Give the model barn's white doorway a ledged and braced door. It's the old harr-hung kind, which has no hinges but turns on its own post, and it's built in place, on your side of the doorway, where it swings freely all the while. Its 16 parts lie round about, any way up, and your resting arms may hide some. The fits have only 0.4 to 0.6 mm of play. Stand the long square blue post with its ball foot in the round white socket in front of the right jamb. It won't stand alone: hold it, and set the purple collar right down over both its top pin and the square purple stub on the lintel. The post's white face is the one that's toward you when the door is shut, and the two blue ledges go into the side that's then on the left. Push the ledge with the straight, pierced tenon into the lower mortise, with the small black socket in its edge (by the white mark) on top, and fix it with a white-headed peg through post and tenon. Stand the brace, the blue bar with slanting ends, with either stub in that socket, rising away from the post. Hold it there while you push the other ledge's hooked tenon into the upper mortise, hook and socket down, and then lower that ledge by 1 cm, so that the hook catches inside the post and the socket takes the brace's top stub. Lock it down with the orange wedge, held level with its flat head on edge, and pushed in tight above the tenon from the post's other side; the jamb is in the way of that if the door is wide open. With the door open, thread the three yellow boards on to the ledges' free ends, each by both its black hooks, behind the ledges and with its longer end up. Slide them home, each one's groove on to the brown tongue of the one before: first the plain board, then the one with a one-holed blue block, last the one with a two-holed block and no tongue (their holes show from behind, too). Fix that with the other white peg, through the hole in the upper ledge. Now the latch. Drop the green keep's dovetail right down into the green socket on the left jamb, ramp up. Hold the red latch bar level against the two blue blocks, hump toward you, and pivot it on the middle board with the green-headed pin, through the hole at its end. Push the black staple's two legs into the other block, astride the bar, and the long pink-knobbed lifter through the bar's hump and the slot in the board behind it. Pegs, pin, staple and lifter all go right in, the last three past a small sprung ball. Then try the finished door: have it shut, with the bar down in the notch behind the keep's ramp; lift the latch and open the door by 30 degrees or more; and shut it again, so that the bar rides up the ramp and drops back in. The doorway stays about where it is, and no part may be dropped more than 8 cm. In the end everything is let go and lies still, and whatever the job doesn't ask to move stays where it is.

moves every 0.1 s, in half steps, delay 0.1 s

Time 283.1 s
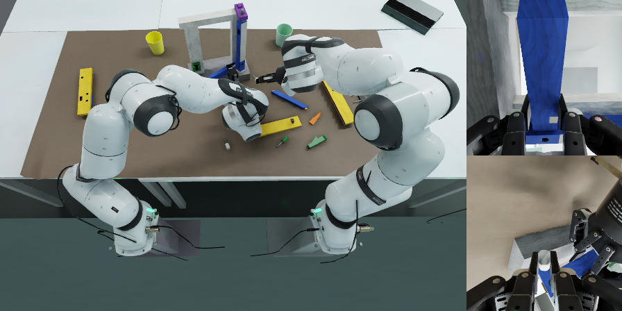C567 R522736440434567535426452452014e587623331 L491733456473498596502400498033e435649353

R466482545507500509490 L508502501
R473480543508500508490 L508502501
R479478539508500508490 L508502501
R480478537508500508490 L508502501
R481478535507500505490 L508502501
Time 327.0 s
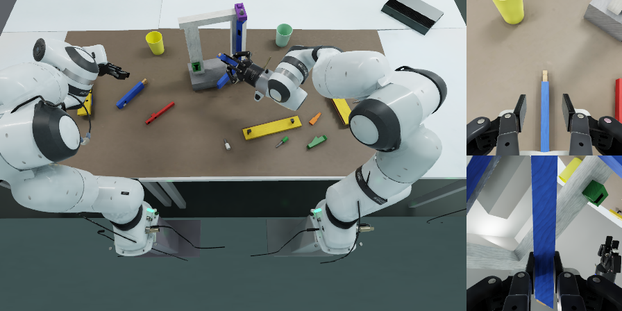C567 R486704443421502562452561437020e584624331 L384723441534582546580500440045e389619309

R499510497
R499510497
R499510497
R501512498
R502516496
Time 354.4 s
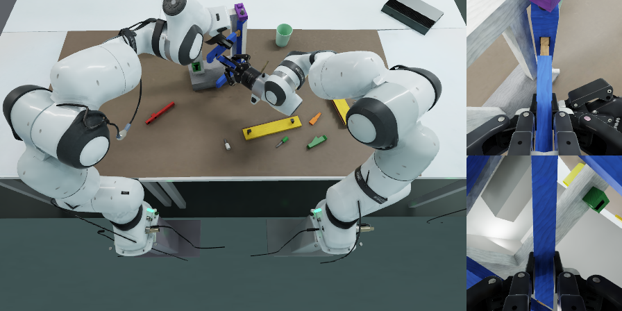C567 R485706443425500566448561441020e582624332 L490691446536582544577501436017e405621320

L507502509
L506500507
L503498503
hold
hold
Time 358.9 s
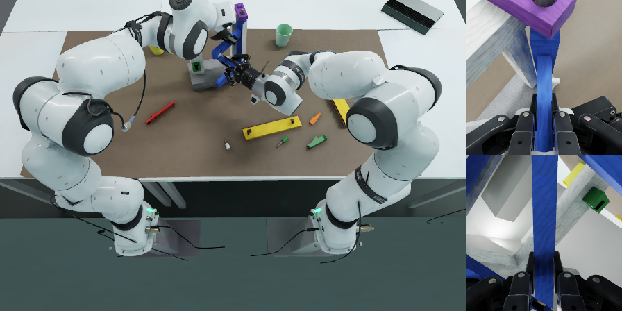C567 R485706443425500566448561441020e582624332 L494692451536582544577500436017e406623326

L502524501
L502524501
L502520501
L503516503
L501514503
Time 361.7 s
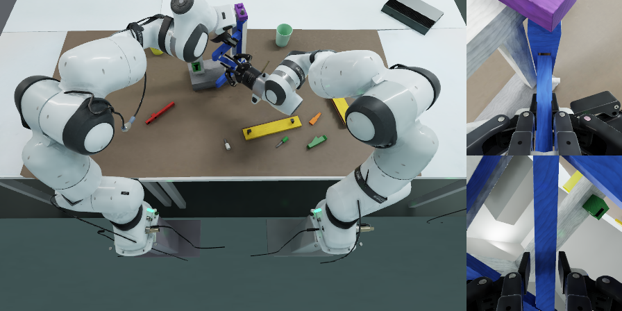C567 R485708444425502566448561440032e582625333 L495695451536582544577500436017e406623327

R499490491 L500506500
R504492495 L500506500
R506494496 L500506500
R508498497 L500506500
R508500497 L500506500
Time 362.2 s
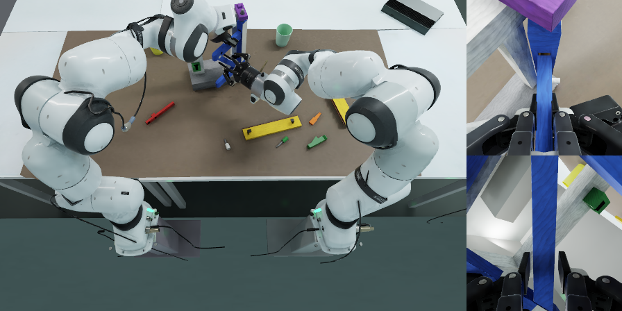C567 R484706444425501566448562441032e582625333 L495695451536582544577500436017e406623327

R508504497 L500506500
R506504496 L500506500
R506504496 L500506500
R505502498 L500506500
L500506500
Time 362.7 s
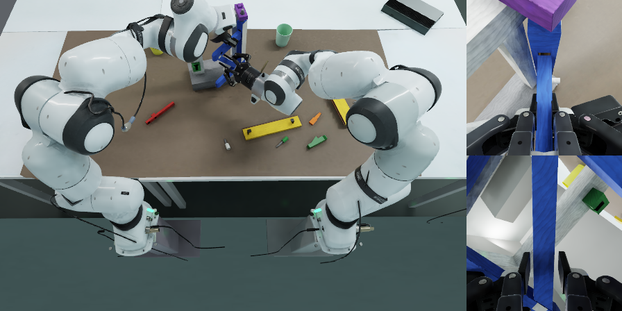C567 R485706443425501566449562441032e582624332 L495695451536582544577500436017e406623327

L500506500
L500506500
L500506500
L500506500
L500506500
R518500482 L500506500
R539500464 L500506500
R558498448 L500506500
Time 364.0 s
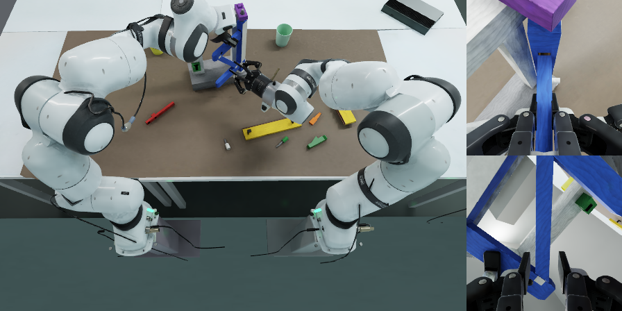C567 R496707434426503567449563441032e587621321 L495695451536582544577500436017e406623327

R550514479491484479500 L500506500
R561514478489484474500 L500506500
R567518469490480468500 L500506500
R551516471491484475500 L500506500
R560516471490484472500 L500506500
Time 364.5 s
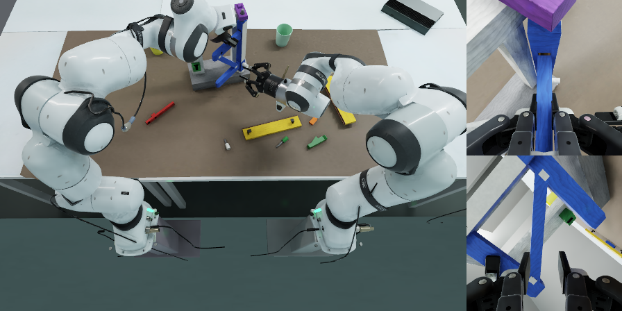C567 R507711431423520560466567434032e590619314 L495695451536582544577500436017e406623327

R567524465488480467500 L500506500
R553520472490484472500 L500506500
R561518473491484470500 L500506500
R568524467489482465500 L500506500
R554522475490486472500 L500506500
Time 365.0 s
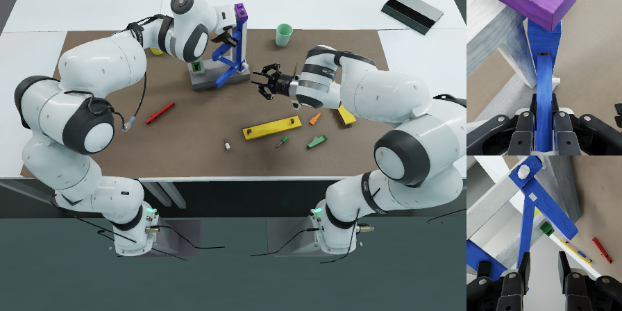C567 R518716426423539551487568428032e592619307 L495695451536582544577500436017e406623327

R563520474489486469506 L500506500
R569526468489482465506 L500506500
R556522474490486472505 L500506500
R564522472489486469500 L500506500
R572528467487484462500 L500506500
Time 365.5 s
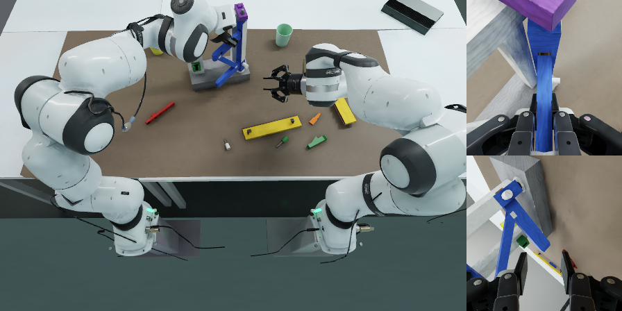C567 R528719422427553542503565424038e594619302 L495695451536582544577500436017e406623327

R558524474489488469500 L500506500
R565524473490488468500 L500506500
R574528468487484462500 L500506500
R559524473489488469500 L500506500
R564524470487486469506 L500506500
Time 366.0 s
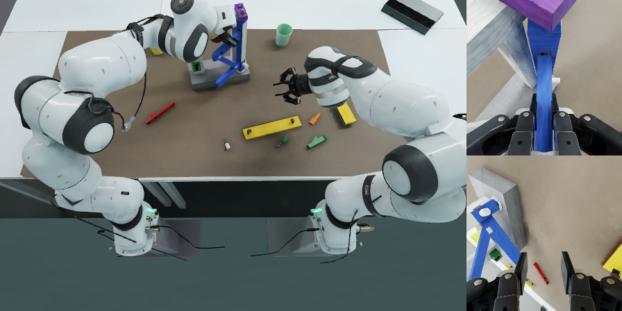C567 R541724418438571532525557422038e595619298 L495695451536582544577500436017e406623327

R572528463487484464506 L500506500
R559524468488486471505 L500506500
R566526467487486469500 L500506500
R574530462486484462500 L500506500
R559526468487488469500 L500506500
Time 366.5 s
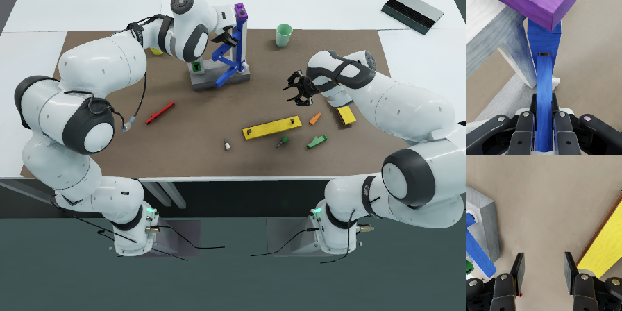C567 R552728413449583523542547423043e594619295 L495695451536582544577500436017e406623327

R566528467487488464500 L500506500
R574534463485484459500 L500506500
R589542459483482452500 L500506500
R593546458482482449500 L500506500
R590546461483484452500 L500506500
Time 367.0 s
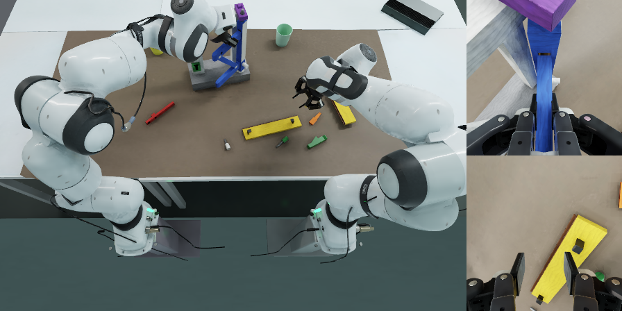C567 R564733408468594513559531425043e592619294 L495695451536582544577500436017e406623327

R582544465485486457500 L500506500
R571538469487488462500 L500506500
R552528478490492472500 L500506500
R544524482489494474500 L500506500
R541522485490494476500 L500506500
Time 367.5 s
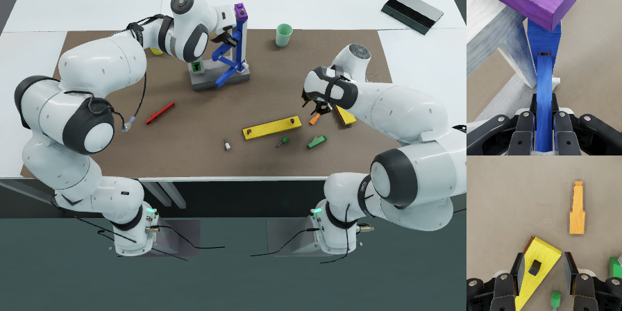C567 R574739404484599507569516430043e590620294 L495695451536582544577500436017e406623327

R541524485490496476500 L500506500
R540522488491496479500 L500506500
R538522487491498481500 L500506500
R534522490491498481500 L500506500
R534522490491498481500 L500506500
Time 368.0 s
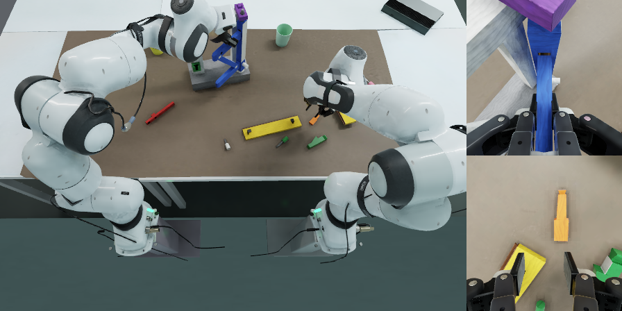C567 R578741402492600504572509432043e588620294 L495695451536582544577500436017e406623327

R534522492491496481500 L500506500
R528520494492498484500 L500506500
R523516497493500486500 L500506500
R519514497492500488500 L500506500
R518514499493500491500 L500506500
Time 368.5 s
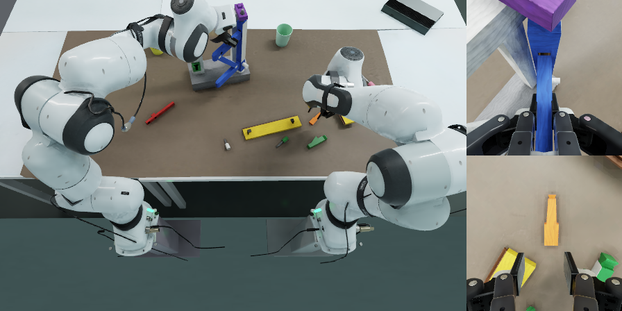C567 R580742401496600503574505433043e588620294 L495695451536582544577500436017e406623327

R518514499493500491500 L500506500
R518512499493502491500 L500506500
R514512502494502493500 L500506500
R507508503495500496500 L500506500
R501504507 L500506500
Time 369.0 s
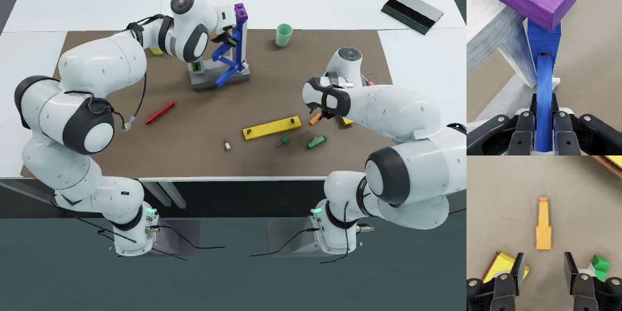C567 R583744400500600501574501432043e587620296 L495695451536582544577500436017e406623327

R497500507 L500506500
R497496507 L500506500
R498496506 L500506500
R499496502 L500506500
L500506500
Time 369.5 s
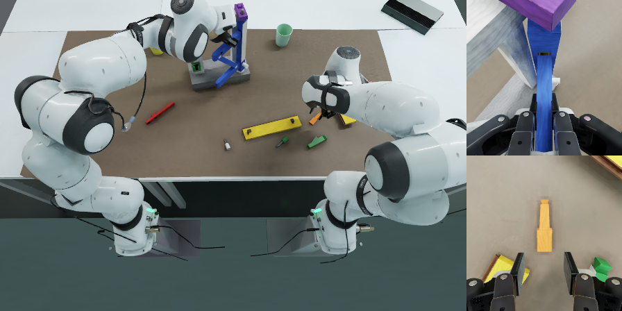C567 R582744401500600500574500433043e588619298 L495695451536582544577500436017e406623327

L500506500
L500506500
R501522498 L500506500
R501538498 L500506500
R501552498 L500506500
R502558501 L500506500
R502556501 L500506500
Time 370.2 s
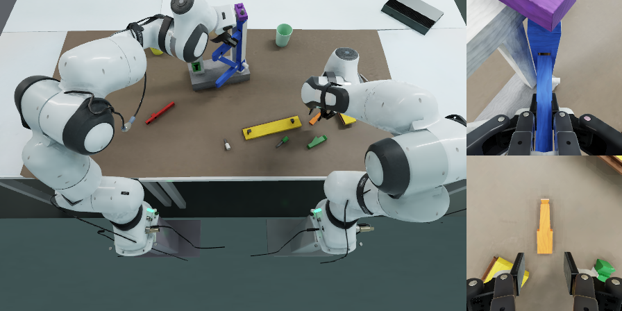C567 R582748401500600499574499433043e588619301 L495695451536582544577500436017e406623327

R502546501 L500506500
R502538501 L500506500
R504530502 L500506500
R504528500 L500506500
R504528500 L500506500
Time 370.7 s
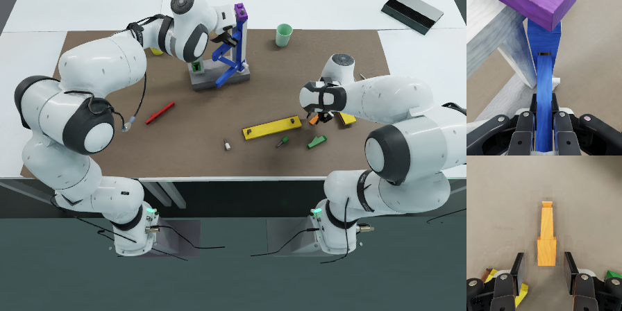C567 R582754401500600498574499433043e589619307 L495695451536582544577500436017e406623327

R505528498 L500506500
R505522498 L500506500
R505516498 L500506500
R504510500 L500506500
R504508500 L500506500
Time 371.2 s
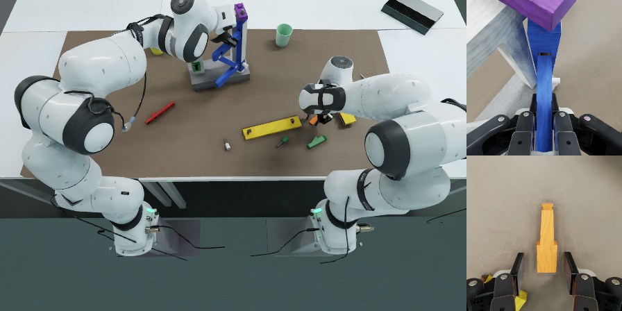C567 R582757401500600498574499433043e589619309 L495695451536582544577500436017e406623327

R504508500 L500506500
R503508497 L500506500
R503506497 L500506500
L500506500
L500506500
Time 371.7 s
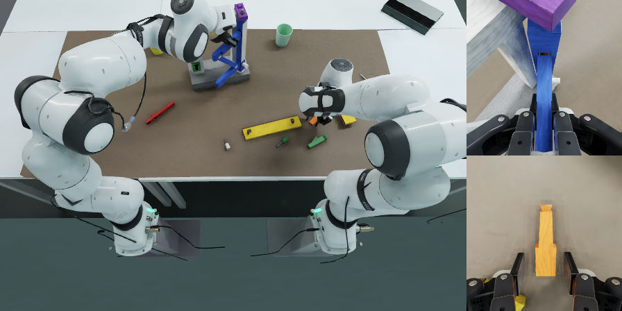C567 R582758401500600500574500433043e589619309 L495695451536582544577500436017e406623327

L500506500
L500506500
L500506500
L500506500
R500498500500500500460 L500506500
R500498500500500500460 L500506500
R500498500500500500460 L500506500
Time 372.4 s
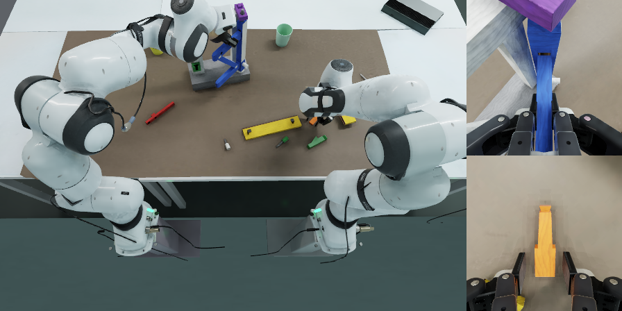C567 R582758401500600500574500433025e589619309 L495695451536582544577500436017e406623327

R499500497500500500474 L500506500
R499500497500500500480 L500506500
R499500497500500500480 L500506500
R499500497500500500480 L500506500
L500506500
L500506500
L500506500
L500506500
L500506500
L500506500
L500506500
L500506500
L500506500
L500506500
L500506500
L500506500
L500506500
L500506500
L500506500
L500506500
L500506500
R499472497 L500506500
R498442499 L500506500
R497414501499502502490 L500506500
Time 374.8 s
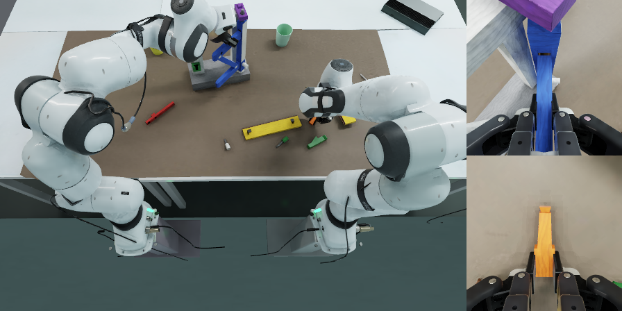C567 R583757400501600500574499433019e589619307 L495695451536582544577500436017e406623327

R495390507 L500506500
R480394526491514511490 L500506500
R467408543484526522490 L500506500
R457430558477534529490 L500506500
R452450569471536533490 L500506500
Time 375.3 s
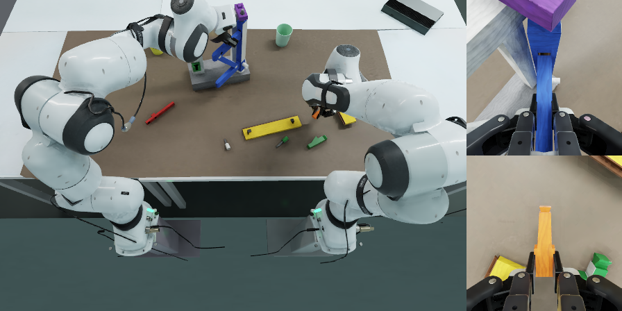C567 R582743401499600497569498427019e588619300 L495695451536582544577500436017e406623327

R451464577468538535490 L500506500
R452472584466538536490 L500506500
R453476587465540537490 L500506500
R455474587467540538490 L500506500
R457470588467540538490 L500506500
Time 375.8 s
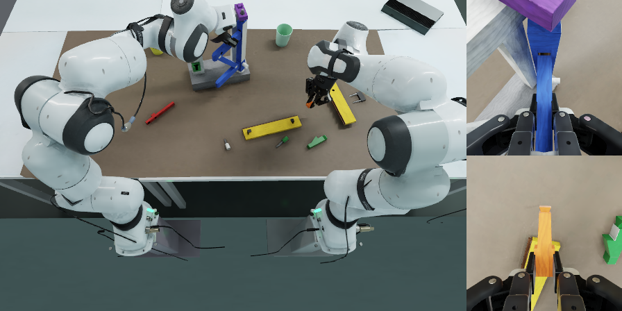C567 R573735410478596482547494412019e592619313 L495695451536582544577500436017e406623327

R458466586468538536490 L500506500
R458462586468538536490 L500506500
R460460585470538535490 L500506500
R462460586470538535490 L500506500
R465460585470538535490 L500506500
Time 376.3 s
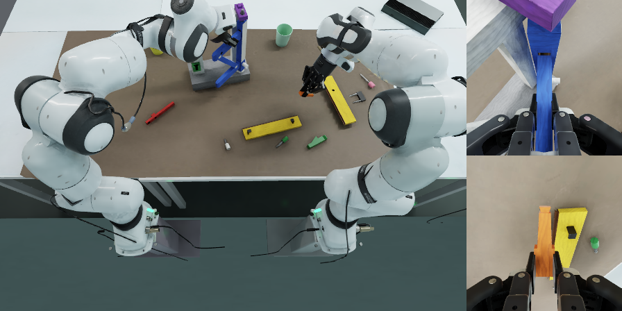C567 R566730419459587474528485405019e596621327 L495695451536582544577500436017e406623327

R465458585469538537490 L500506500
R465458585471538538490 L500506500
R467458586472538536490 L500506500
R468458587472538536490 L500506500
R469458585472538536490 L500506500
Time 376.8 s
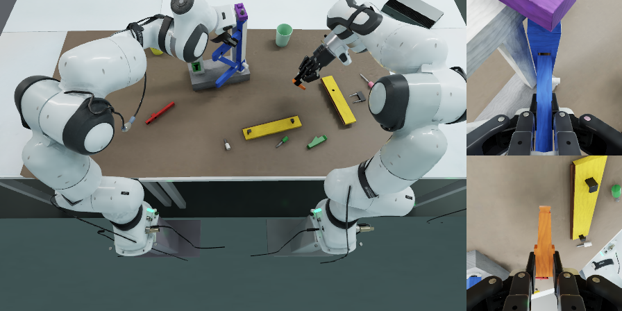C567 R558724429438574473507471405019e600625337 L495695451536582544577500436017e406623327

R471456585472538536490 L500506500
R473456586472538536490 L500506500
R475454587472538536490 L500506500
R476454585474536537490 L500506500
R476454585475536535490 L500506500
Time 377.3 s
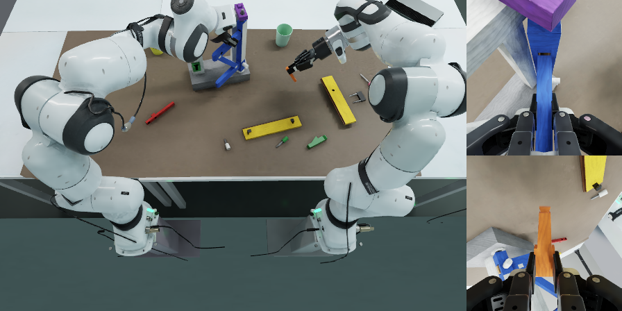C567 R550717440419555481488452413019e603628344 L495695451536582544577500436017e406623327

R477454586475538535490 L500506500
R477454586475538535490 L500506500
R479454587477540536490 L500506500
R480456589477540534490 L500506500
R480460591478540532490 L500506500
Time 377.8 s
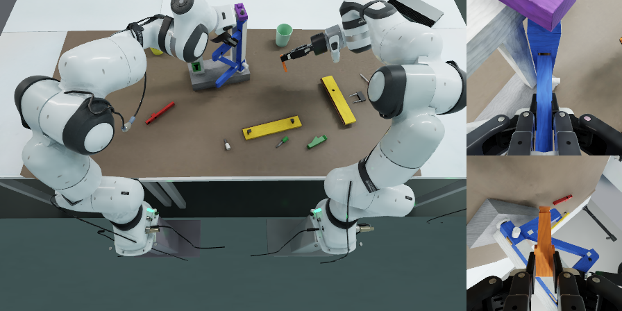C567 R543710450407537493479434428019e604630347 L495695451536582544577500436017e406623327

R478462588478542532490 L500506500
R477462586478542532490 L500506500
R479464582476542531490 L500506500
R480464580476542531490 L500506500
R480464580477542529490 L500506500
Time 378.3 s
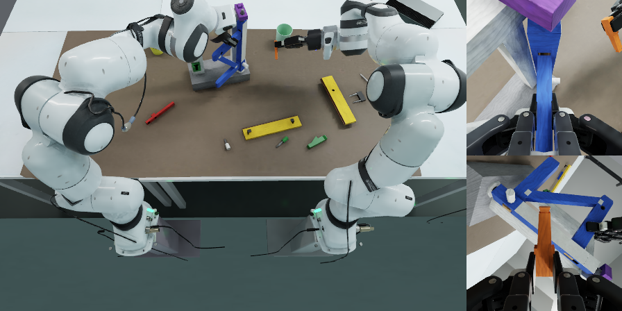C567 R537703461403521512476419447019e603631348 L495695451536582544577500436017e406623327

R480462580477542529490 L500506500
R480462578477542529490 L500506500
R481458577477542529490 L500506500
R484458576478544528490 L500506500
R485456574478544528490 L500506500
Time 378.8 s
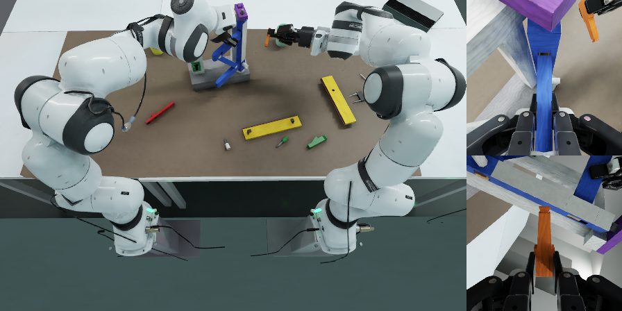C567 R530698473406509534480407469019e600631348 L495695451536582544577500436017e406623327

R485454572476544527490 L500506500
R486450570476542527490 L500506500
R486448570476542527490 L500506500
R480448554479538524490 L500506500
R477452540484534522490 L500506500
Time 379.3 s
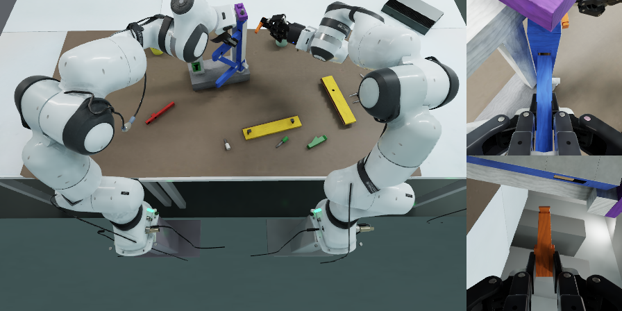C567 R523694481416503555490401490019e597630347 L495695451536582544577500436017e406623327

R483458532491526516490 L500506500
R490466520495518511490 L500506500
R501472513501512507490 L500506500
R507474509504510506490 L500506500
R510478508505508504490 L500506500
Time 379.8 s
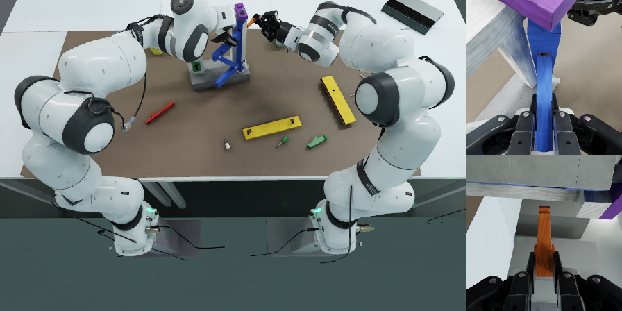C567 R517691481421502561495400497019e594629345 L495695451536582544577500436017e406623327

R508478506506508502490 L500506500
R507478505506508502490 L500506500
R506476502506508502490 L500506500
R507476505506508500490 L500506500
R511478509508508501490 L500506500
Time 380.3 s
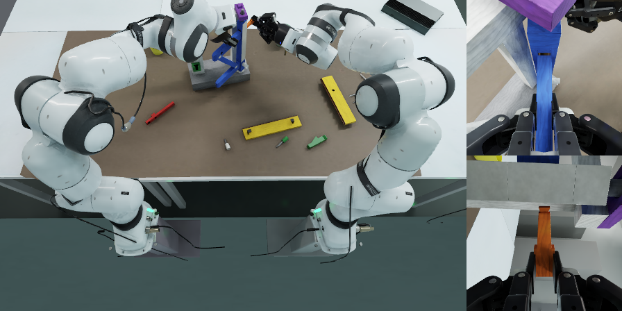C567 R515691478421502561496400499019e593628344 L495695451536582544577500436017e406623327

R515476515508508501490 L500506500
R517478516508508501490 L500506500
R516478518508508501490 L500506500
R516478518508508501490 L500506500
R515480515509506499490 L500506500
